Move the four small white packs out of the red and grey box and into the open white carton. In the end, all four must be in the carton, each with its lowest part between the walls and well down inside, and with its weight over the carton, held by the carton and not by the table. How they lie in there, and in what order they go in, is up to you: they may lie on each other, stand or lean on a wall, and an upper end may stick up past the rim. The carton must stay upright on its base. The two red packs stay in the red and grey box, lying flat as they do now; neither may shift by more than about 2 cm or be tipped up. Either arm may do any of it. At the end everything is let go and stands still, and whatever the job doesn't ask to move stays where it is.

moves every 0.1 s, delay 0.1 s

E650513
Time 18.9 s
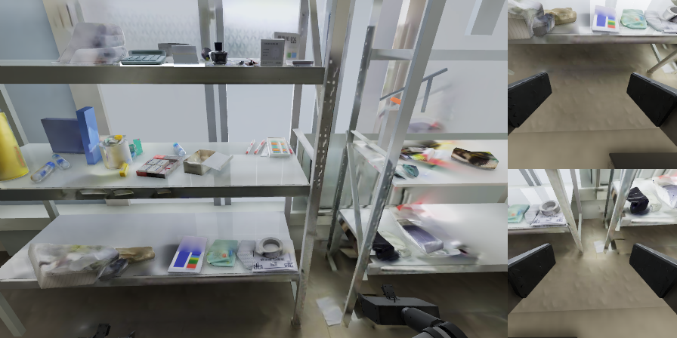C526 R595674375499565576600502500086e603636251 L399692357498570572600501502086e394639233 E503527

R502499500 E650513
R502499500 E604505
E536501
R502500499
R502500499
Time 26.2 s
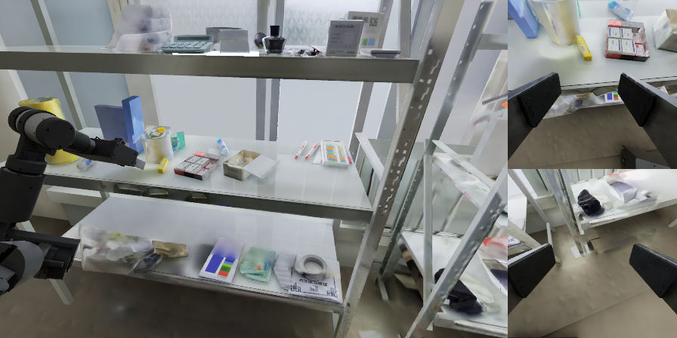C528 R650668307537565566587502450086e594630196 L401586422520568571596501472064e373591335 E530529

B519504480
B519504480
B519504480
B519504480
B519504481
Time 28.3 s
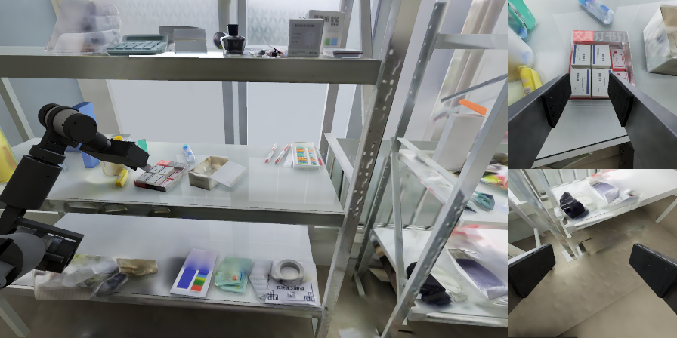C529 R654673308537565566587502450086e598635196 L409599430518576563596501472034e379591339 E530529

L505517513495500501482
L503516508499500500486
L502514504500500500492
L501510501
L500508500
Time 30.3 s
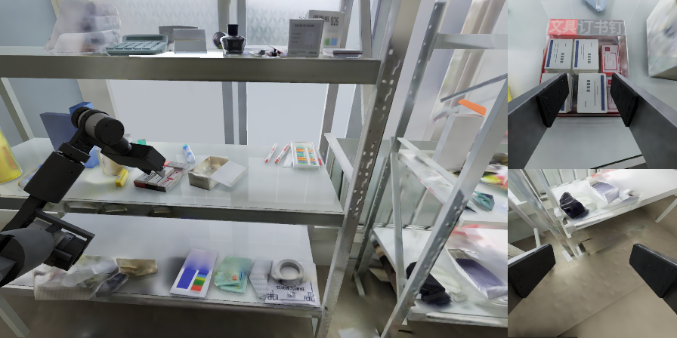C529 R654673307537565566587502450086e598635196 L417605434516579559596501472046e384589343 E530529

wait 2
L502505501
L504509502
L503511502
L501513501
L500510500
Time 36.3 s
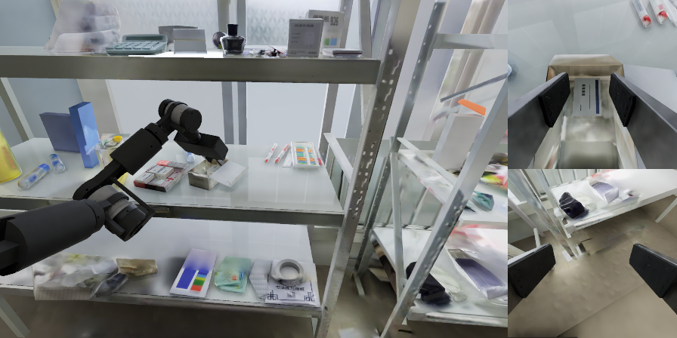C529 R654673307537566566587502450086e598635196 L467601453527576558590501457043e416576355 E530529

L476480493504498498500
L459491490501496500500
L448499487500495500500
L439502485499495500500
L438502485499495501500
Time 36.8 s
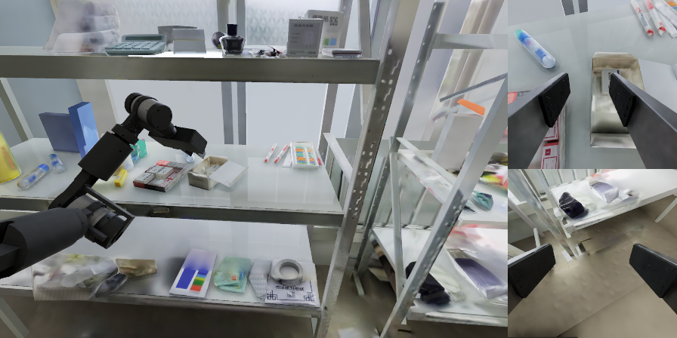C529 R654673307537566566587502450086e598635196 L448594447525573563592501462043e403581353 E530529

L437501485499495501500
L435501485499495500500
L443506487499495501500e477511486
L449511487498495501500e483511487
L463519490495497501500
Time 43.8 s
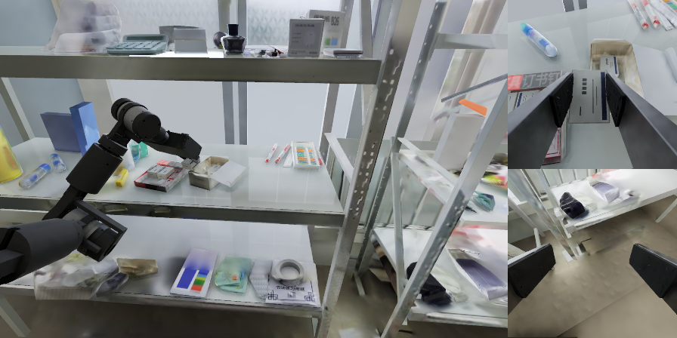C529 R654673307537566566587502450086e598635196 L451594439527572564591502459033e401587351 E530529

L524501502499501500500
L515501501
L507500500
L502499500
hold
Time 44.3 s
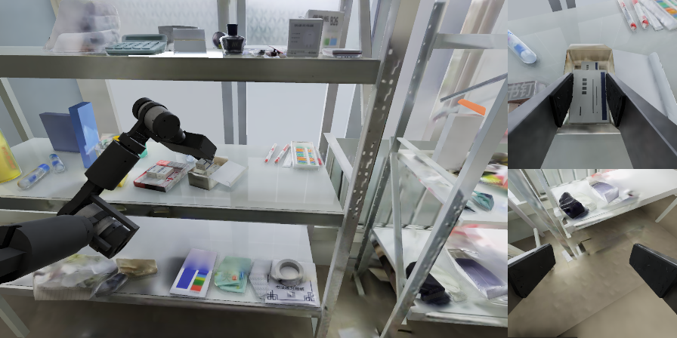C529 R654673307537566566587502450086e598635196 L460595440528573563591502458033e408585353 E530529

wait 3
L500505501496500501500
L500510502493500503500
L501516501494500503500
L501524500497500502500
L500524500498500501500
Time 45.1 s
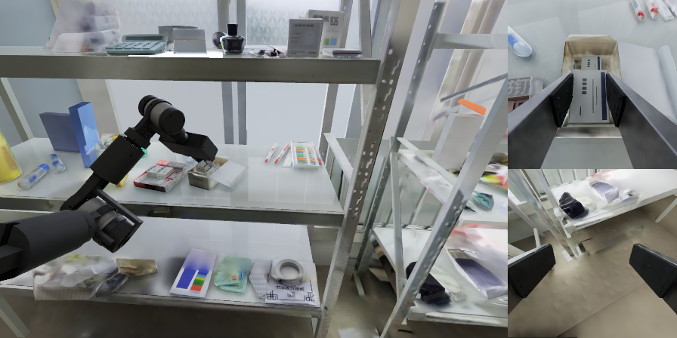C529 R654673307537566566587502450086e598635196 L460600441525578558591501459033e410583354 E530529

L500521500498500501500
L500515500
L500511500
L500510500
L500508500
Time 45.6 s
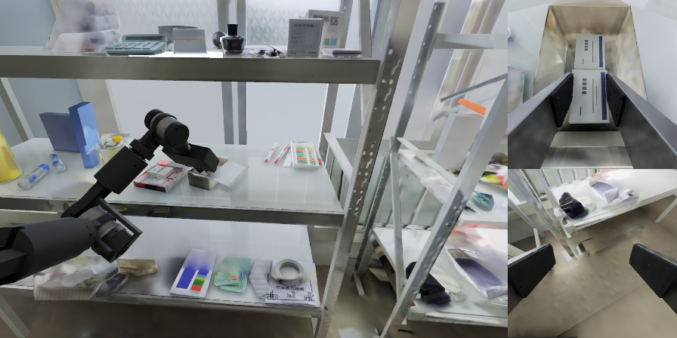C529 R654673307537566566587502450086e598635196 L460609441524579556591502458033e409587352 E530529

L500504500500500500514
L500500500500500500510
hold
hold
hold
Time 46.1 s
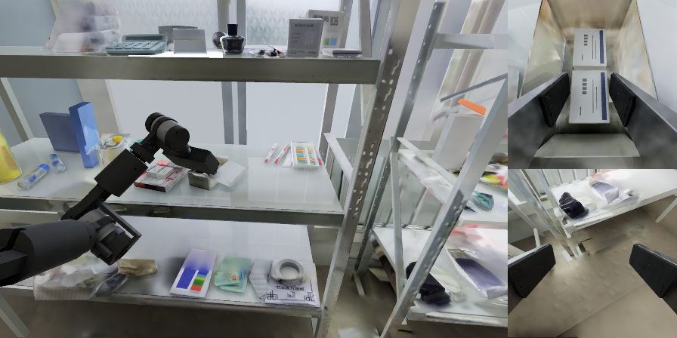C529 R654673307537566566587502450086e598635196 L460611441524579556591502458043e409588352 E530529

hold
L500493500
L500487500
L499474499503500498500
L498463497506500496500
L488468497506499497495
L479478498505499498495
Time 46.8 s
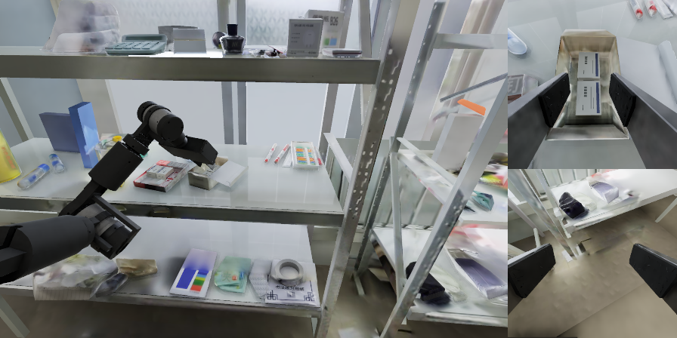C529 R654673307537566566587502450086e598635196 L460600440527576559591501458043e408585353 E530529

L462489500502497499488
L449498501499495500489
L442501502499495501484
L437501502499494501486
L441504501498494501485
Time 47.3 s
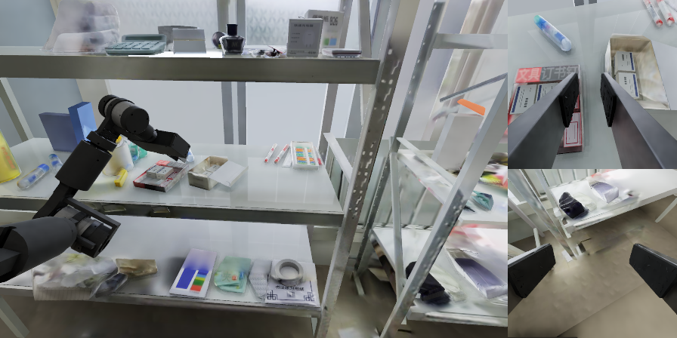C529 R654673307537566566587502450086e598635196 L435594440523574564594501465021e395586349 E530529

L448506501498495501489
L461514501496496501500
L474521501494498502500
L486517501496500501500
L493511500497500501500
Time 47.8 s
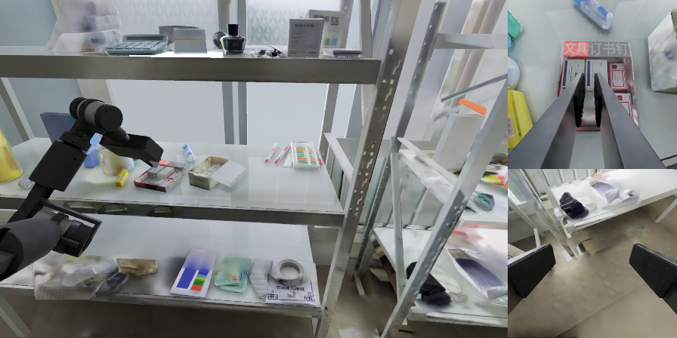C529 R654673307537566566587502450086e598635196 L414601440517578560596501471009e387585346 E530529

L497506500
hold
hold
hold
L502502507
L504504514
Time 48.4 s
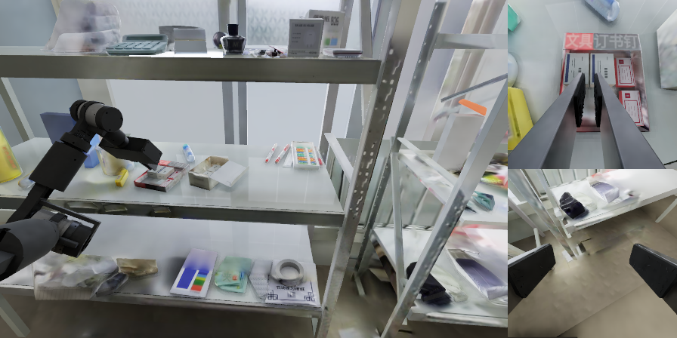C529 R654673307537566566587502450086e598635196 L412603441516580558596501471009e387585346 E530529

L506505518
L507506520501500499500
L505507515
L503509509
L501508504
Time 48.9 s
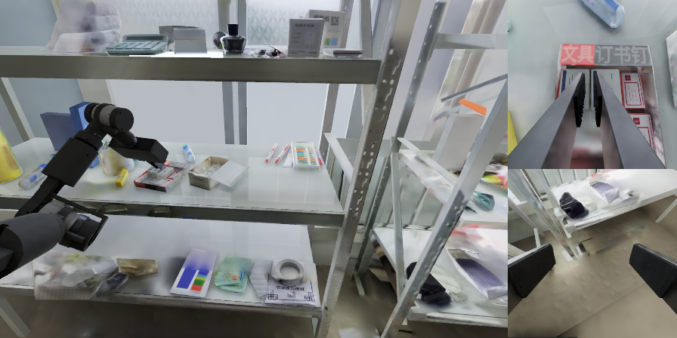C529 R654673307537566566587502450086e598635196 L415607449517579558596501471008e390583348 E530529

L501507501
L501504500500500500506
L502501499500500500506
L502500499500500500512
L501501499500500500510
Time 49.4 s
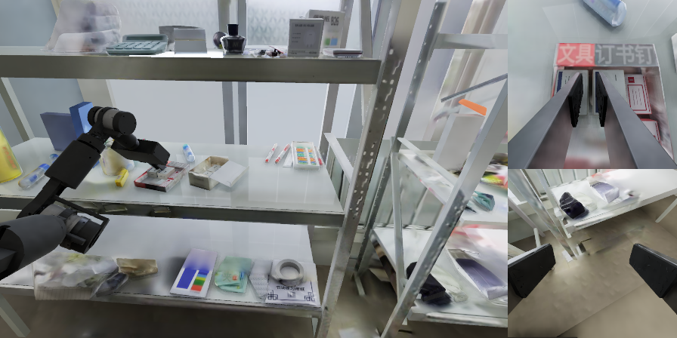C529 R654673307537566566587502450086e598635196 L415608450517579559596501471014e390584348 E530529

L501495500
L500490500
L505489498500500500513
L510491497500500500513
L512495497500500500514
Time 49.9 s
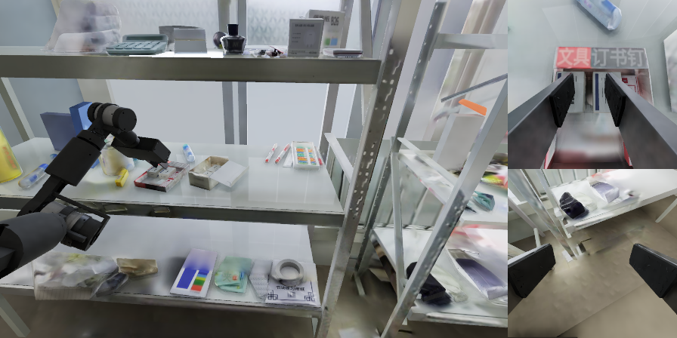C529 R654673307537566566587502450086e598635196 L416606450517579559596501471033e391582349 E530529

L513498496500500500510
L509500497
L504502499
L502501499
hold
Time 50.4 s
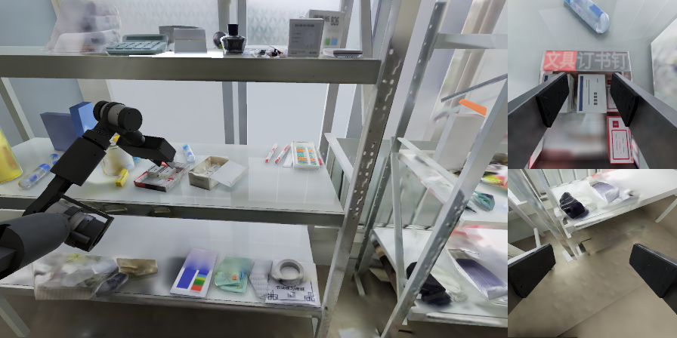C529 R654673307537566566587502450086e598635196 L421605448517579559596501471046e393583349 E530529

hold
hold
L501505501
L503509501500499501500
L502512501
L501513500
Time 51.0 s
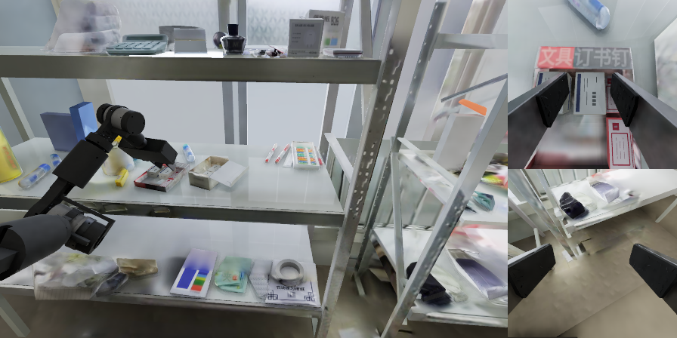C529 R654673307537566566587502450086e598635196 L422607448516579559596502472046e393584349 E530529

L500510500
L500507500
L500503500500500500480
L500501500500500500480
L500500500500500500492
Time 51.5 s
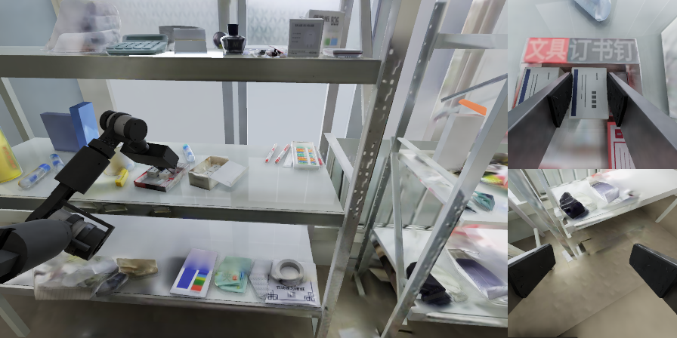C529 R654673307537566566587502450086e598635196 L423611448516579559596502472033e393587348 E530529

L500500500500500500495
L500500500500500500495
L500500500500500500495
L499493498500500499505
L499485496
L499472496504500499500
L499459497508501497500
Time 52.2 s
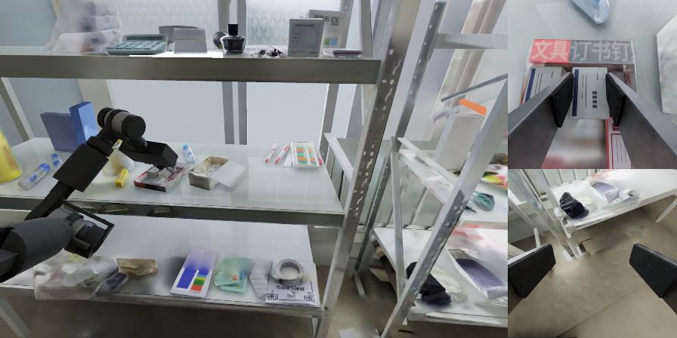C529 R654673307537566566587502450086e598635196 L422607447516579560596501472033e393586349 E530529

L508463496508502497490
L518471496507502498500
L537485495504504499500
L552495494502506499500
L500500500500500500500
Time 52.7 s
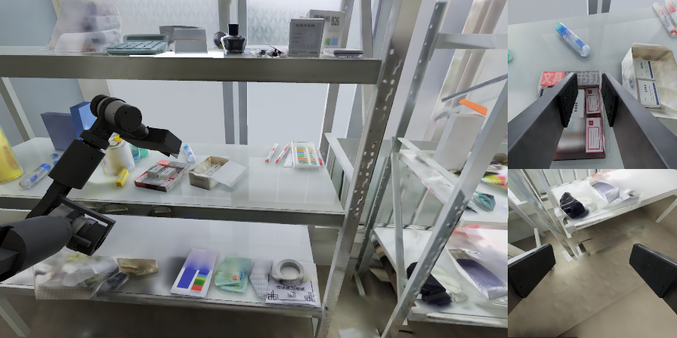C529 R654673307537566566587502450086e598635196 L433593445522571567595501467025e394585349 E530529

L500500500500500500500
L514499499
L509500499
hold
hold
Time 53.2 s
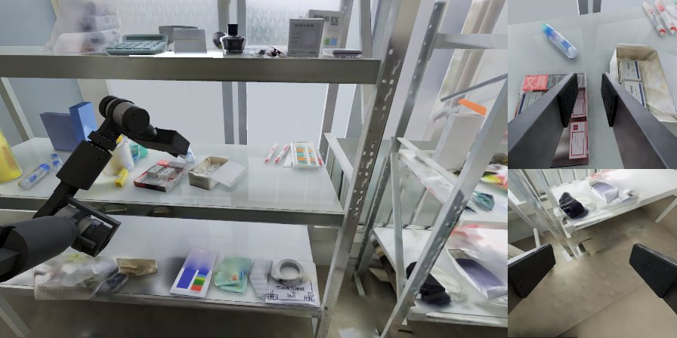C529 R655673307537566566587502450086e598635196 L437593445524571566594501465025e396585350 E530529

hold
L493501501499499500507
L486502501498498501507
L475508503497496502517
L466514505495494502515
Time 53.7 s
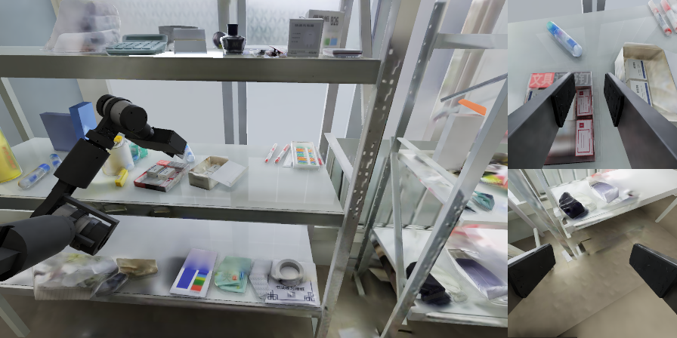C529 R655673307537566566587502450086e598635196 L433594445522572566595501468037e395585350 E530529

L473521504494497502500
L482527502494499502500
L491520501495500501500
L496513501497500501500
L499505501
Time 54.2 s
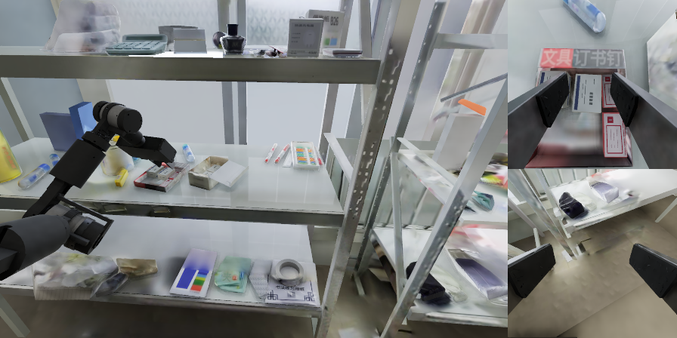C529 R655673307537566566587502450086e598635196 L422604447517579559596501472046e393584349 E530529

hold
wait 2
L500505501500503500500
L500509501499505500500
L500512500
L500513500
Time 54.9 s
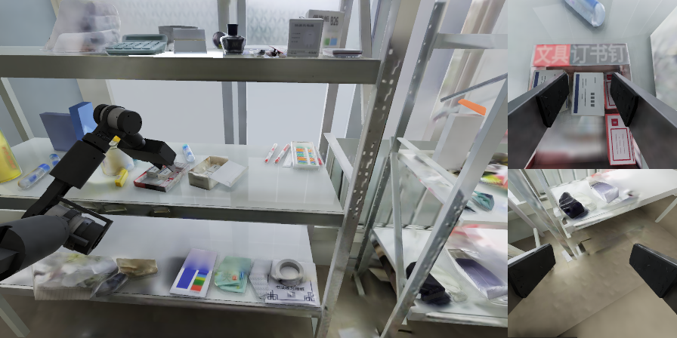C529 R655673307537566566587502450086e598635196 L422607447518580558595501468046e392584349 E530529

L500510500
L500506500
L500503500500500500481
L499500500500500500481
L499500500500500500492
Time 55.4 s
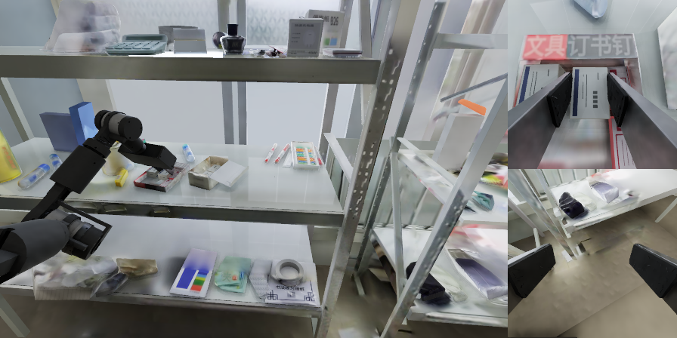C529 R655673307537566566587502450086e598635196 L422611447519580558595501468034e392586348 E530529

L500500500500500500494
L500500500500500500494
L500500500500500500494
L500493498501500501504
L499486496
L499471496505500498500
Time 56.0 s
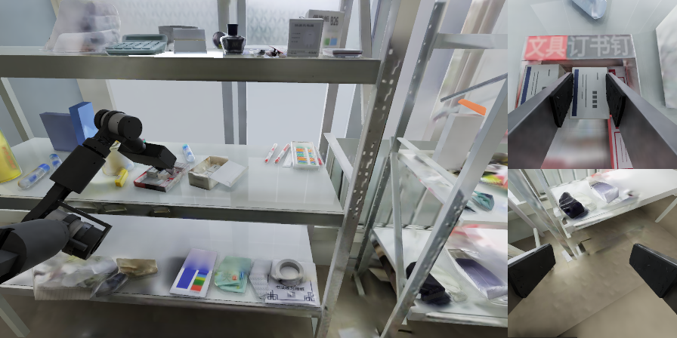C529 R655673307537566566587502450086e598635196 L422610447519579558595501468032e392586348 E530529

L499457496509501497500
L508463496509501497500
L518473497508502497500
L538486496504503499500
L554497495500504500500
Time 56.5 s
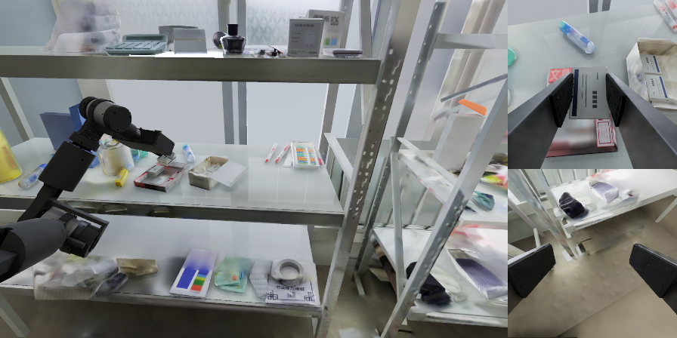C529 R655673307537566566587502450086e598635196 L427593445523570567594502466032e391586348 E530529

L558501496499505500500
L557502496499504500500
L548502497499503501500
L539503497499503501500
L526503498
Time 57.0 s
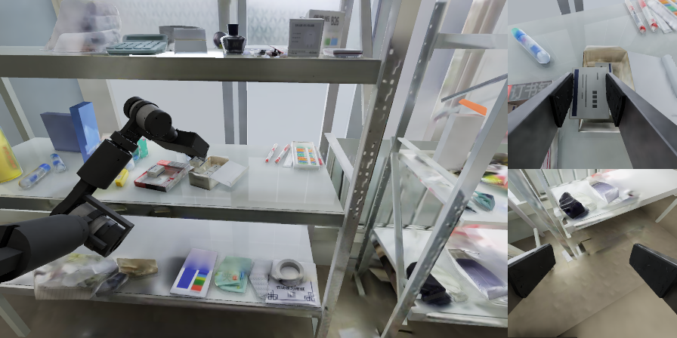C529 R655673307537566566587502450086e598635196 L454594443527572564591502459032e404585352 E530529

L516501499499501500500
L507500499
L502499500
hold
hold
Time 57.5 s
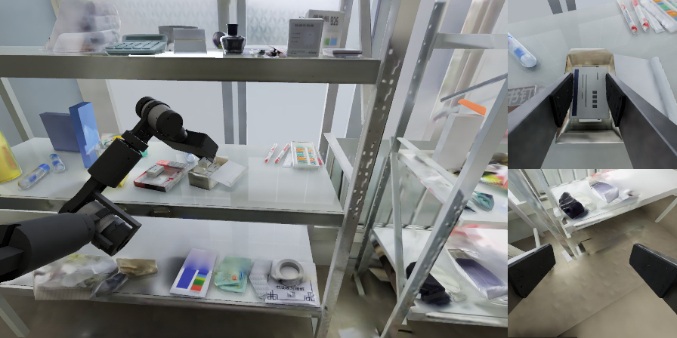C529 R655673307537566566587502450086e598635196 L461595442528572563591502458032e409584353 E530529

L503500506
L506501512498500500500
L509502520497500501500
L512501527497500501500
L510508519496500502500
L506516508494500502500
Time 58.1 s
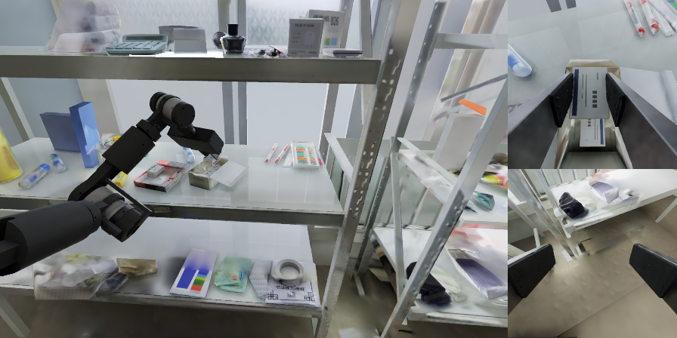C529 R655673307537566566587502450086e598635196 L464597451526575560591502458032e415576355 E530529

L503516503496500502500
L500512501
L500511500
L500510500
L501505500499500500514
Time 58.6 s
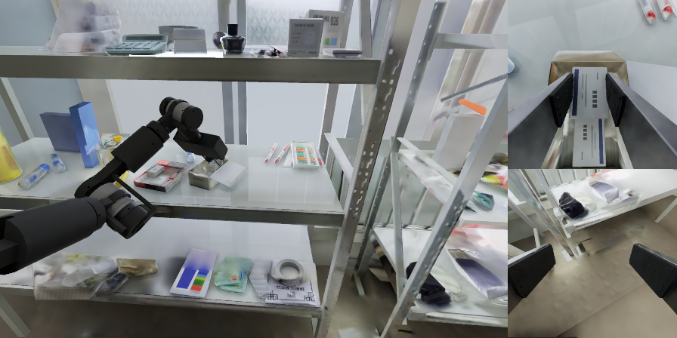C529 R655673307537566566587502450086e598635196 L466604453524579556591502458032e419574356 E530529

L500500500499500500511
hold
hold
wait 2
L500493500
L500485500
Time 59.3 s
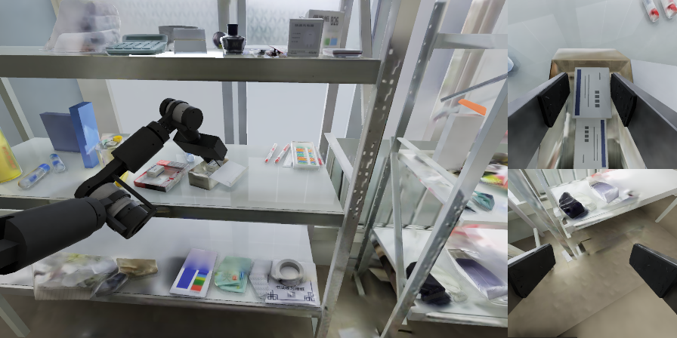C529 R655673307537566566587502450086e598635196 L466605453524580556591502458044e419574356 E530529

L497477498506500497500
L493473495511500494500
L475486496507498497500
L463497498502497499500
L448501499500495500500
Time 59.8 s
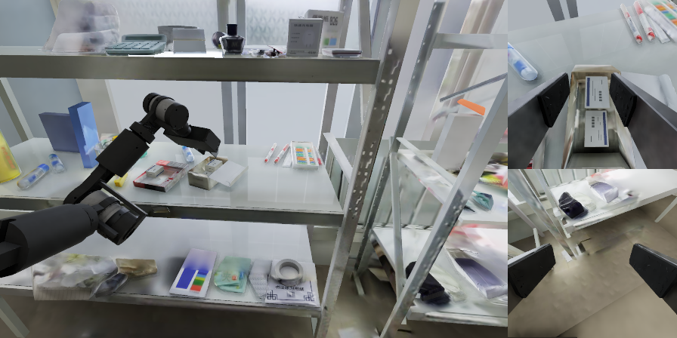C529 R655673307537566566587502450086e598635196 L460594451528572564591501459044e410579354 E530529

L437501500500495500500
L432501500500495500500
L433501499500495500500
L437506499499494500500
L443510499498494501500
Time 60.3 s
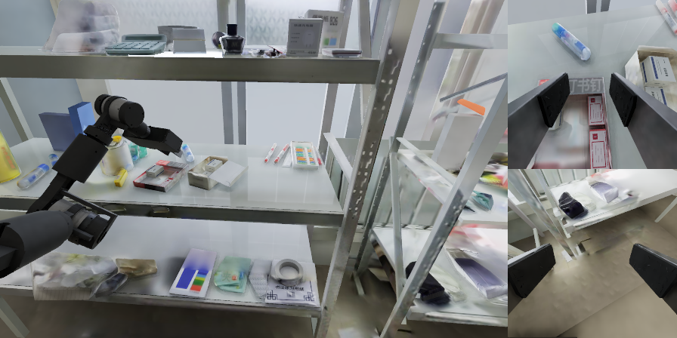C529 R655673307537566566587502450086e599635196 L426595451522572566595501468044e394582350 E530529

L458519499495497502500
L473526500492499502500
L487521500494500502500
L494513500496500501500
L498506500
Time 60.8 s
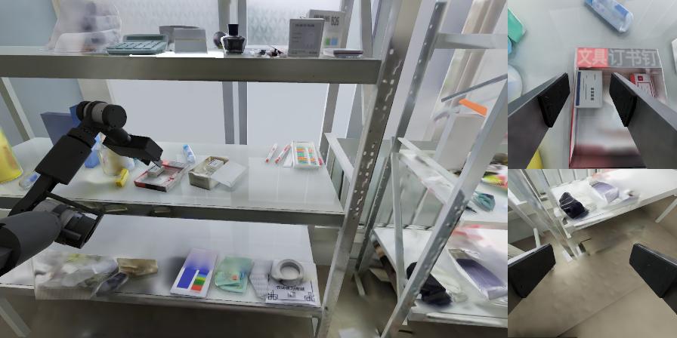C529 R655673307537566566587502450086e598635196 L410605450517579559596501472044e388581348 E530529

hold
hold
hold
L502501505501500501484
L504505509501500501484
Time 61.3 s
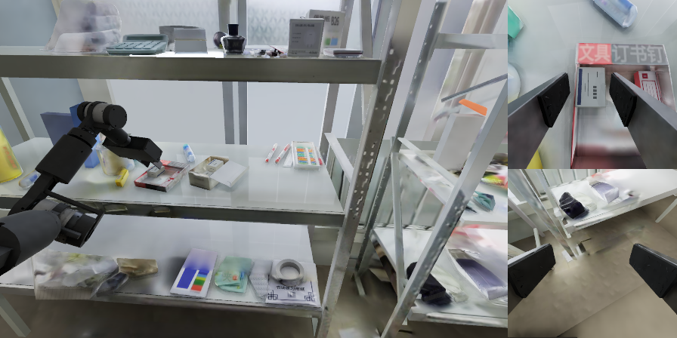C529 R655673307537566566587502450086e598635196 L409606451516580558596501472039e388580348 E530529

L503508506500500500476
L501506501500500500480
L500503500500500500493
hold
L504500498
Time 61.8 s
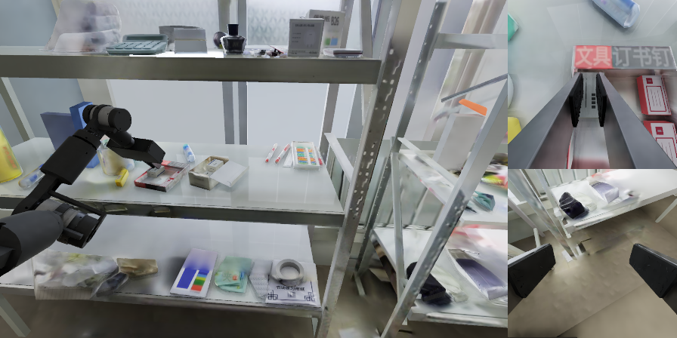C529 R655673307537566566587502450086e598635196 L410608453516579559596502471013e389581349 E530529

L507501496
L507501496
L506501496
L506501497
L505502497
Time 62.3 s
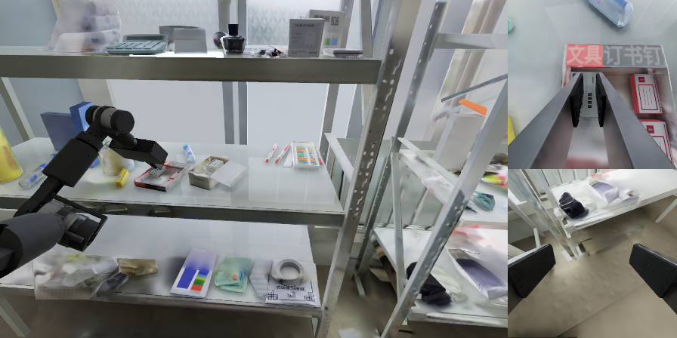C529 R655673307537566566587502450086e598635196 L413608451516579559596502472012e390582348 E530529

L505502497
L503501498
L501497500
L499494500
L499492501500500500517
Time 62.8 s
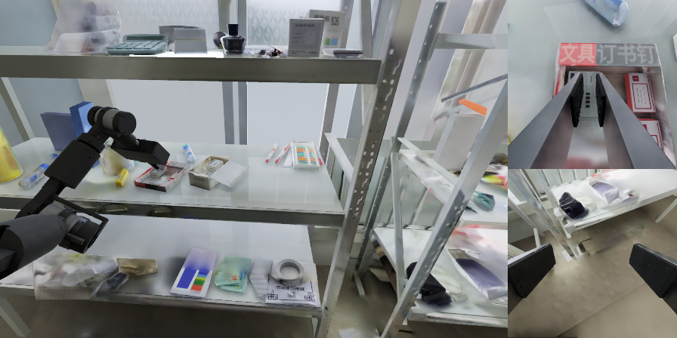C529 R655673307537566566587502450086e598635196 L415608450516579559596502472012e390583348 E530529

L499493501500500500517
L499496501500500500525
L499497501500500500520
L499498500500500500505
hold
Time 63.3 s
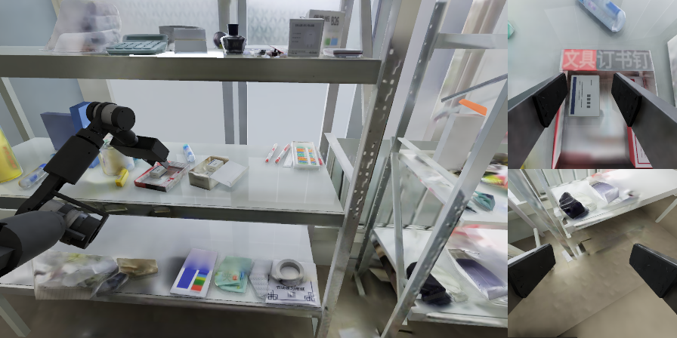C529 R655673307537566566587502450086e598635196 L415606451516579559596501472049e390581349 E530529

hold
L500501500
L500500500
L500500500
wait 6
L500504500
L499509500
L499511500
L500511500
L500508500
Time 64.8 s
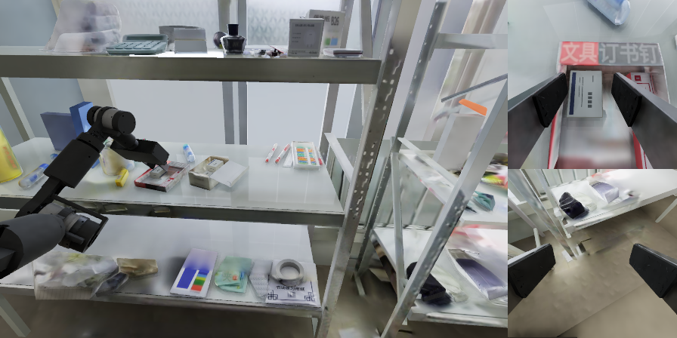C529 R655673307537566566587502450086e598635196 L414609451516579559596501472049e390583348 E530529

L500506500
L500503500500500500477
L500500500500500500477
L500499500500500500492
L500500500500500500495
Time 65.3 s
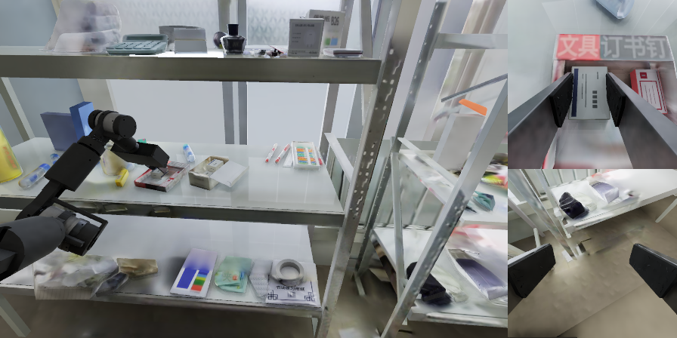C529 R655673307537566566587502450086e598635196 L414611450516579559596501472032e390584348 E530529

L500500500500500500495
L500500500500500500495
L500493499500500500505
L499487498
L499473498504501498500
L499463497508501497500
L505465496508501497500
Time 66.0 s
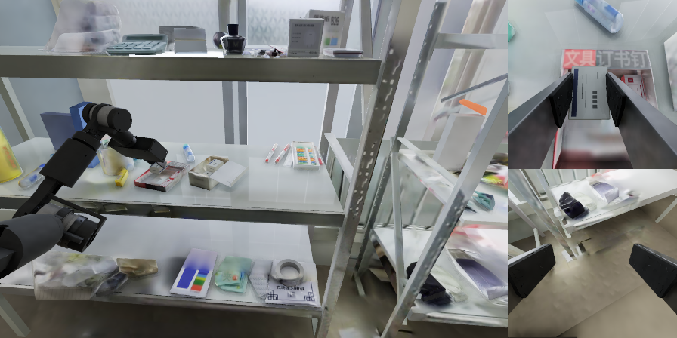C529 R655673307537566566587502450086e598635196 L414603450518576562596501471032e389583348 E530529

L513473495508501498500
L530484492505503499500
L543495490501505500500
L554500489500506500500
L558500488500505500500
